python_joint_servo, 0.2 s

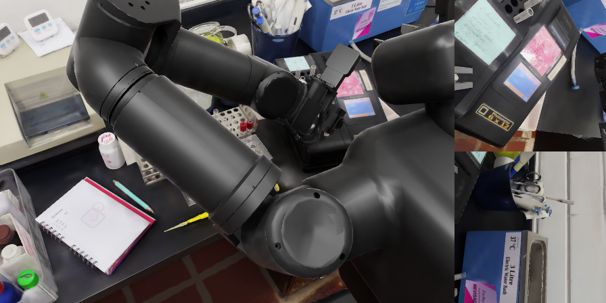R joints 0 -11 -28 -145 -5 68 38, 461 -332 174, 93 24 -27, 25 -97 -1, 107. L joints 58 150 53 -140 115 6 31, 295 -79 125, 30 -64 -71, -91 -42 0, 11. Camera -143 362 714, 58 -25 -77, -39 -92 0
right.servo_j([0.004, -0.188, -0.485, -2.533, -0.092, 1.194, 0.670])
right.gripper.move(0.107)
left.servo_j([1.008, 2.622, 0.925, -2.442, 2.006, 0.110, 0.540])
left.gripper.move(0.011)

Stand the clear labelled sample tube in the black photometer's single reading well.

left.servo_j([1.017, 2.625, 0.918, -2.441, 1.996, 0.105, 0.549])
left.gripper.move(0.000)
